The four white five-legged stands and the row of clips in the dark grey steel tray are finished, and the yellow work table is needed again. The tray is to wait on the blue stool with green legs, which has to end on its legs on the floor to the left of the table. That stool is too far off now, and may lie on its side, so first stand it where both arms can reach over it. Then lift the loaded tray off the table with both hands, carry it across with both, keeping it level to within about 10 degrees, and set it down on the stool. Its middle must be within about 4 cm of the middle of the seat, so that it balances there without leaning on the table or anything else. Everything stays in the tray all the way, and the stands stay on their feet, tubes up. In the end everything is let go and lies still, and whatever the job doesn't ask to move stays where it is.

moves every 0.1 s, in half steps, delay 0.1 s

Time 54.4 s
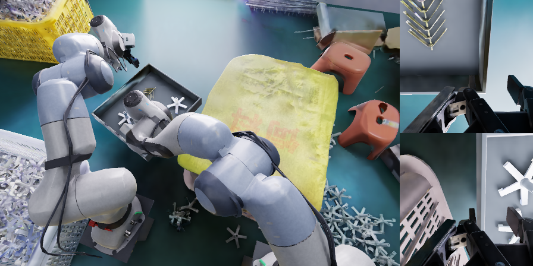C566 R449751358505600506422500562045e522630281 L410752467517597519422501562046e410636349

hold
hold
hold
hold
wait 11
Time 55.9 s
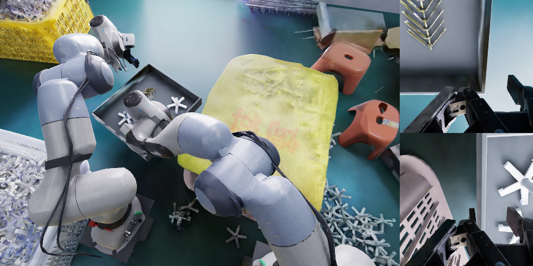C566 R449751358505600506422500562045e522630281 L410753467517597519422501562046e410637349

hold
hold
hold
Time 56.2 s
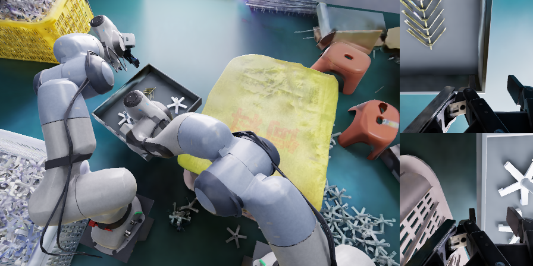C566 R449751358505600506422500562045e522630281 L410753467517597520422501562046e410637349

done
